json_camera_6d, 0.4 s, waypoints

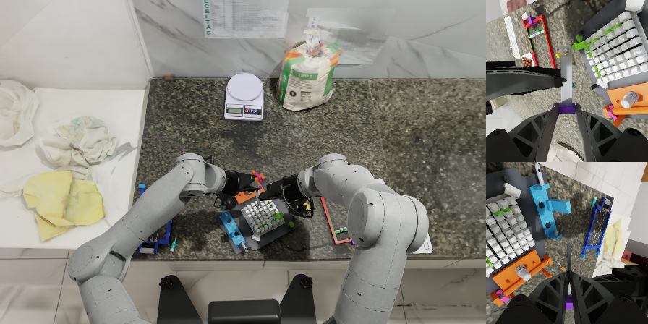R 55 109 1129, -72 28 64, -69 -16 -70, 3. L 40 79 1138, 69 16 71, -72 27 64, 22. Camera 1236, 2 -47 -88
{"right": {"position": [0.055, 0.109, 1.129], "rotation": [0.092, 0.947, -0.308, -0.693, -0.162, -0.703], "gripper": 0.003}, "left": {"position": [0.040, 0.079, 1.138], "rotation": [0.088, 0.949, -0.301, -0.720, 0.270, 0.640], "gripper": 0.022}}

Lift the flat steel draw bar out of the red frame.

{"right": {"position": [0.055, 0.109, 1.129], "rotation": [0.091, 0.947, -0.307, -0.692, -0.162, -0.704], "gripper": 0.020}, "left": {"position": [0.041, 0.079, 1.138], "rotation": [0.079, 0.951, -0.300, -0.719, 0.263, 0.643], "gripper": 0.011}}
